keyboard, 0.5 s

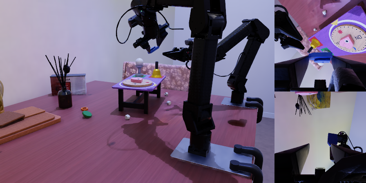R 135 104 1058, -96 -4 -26, 26 -3 -96, 49. L 69 71 990, 16 72 67, -81 48 -33, 48. Camera 362, 0 25 97, 100 0 0

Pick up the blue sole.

R> a28 r8 s54 k6 j6 L> a2 r4 s1 l1 x43
